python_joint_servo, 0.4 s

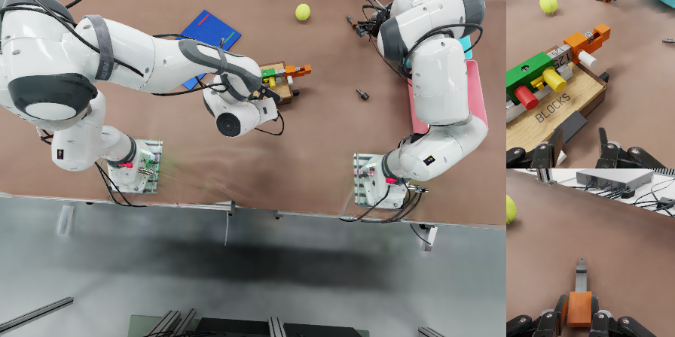R joints -143 -50 140 -113 127 124 -133, 707 -440 18, 63 52 -58, 63 -77 -1, 26. L joints -89 10 16 -135 79 156 -117, 206 -30 141, 58 -34 -74, -50 -87 0, 40. Camera -246 9 1035, 22 1 -98, 6 -100 0
right.servo_j([-2.496, -0.881, 2.441, -1.964, 2.218, 2.172, -2.314])
right.gripper.move(0.026)
left.servo_j([-1.560, 0.168, 0.280, -2.357, 1.378, 2.726, -2.042])
left.gripper.move(0.040)

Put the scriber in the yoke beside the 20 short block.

right.servo_j([-2.497, -0.883, 2.442, -1.964, 2.226, 2.161, -2.327])
right.gripper.move(0.000)
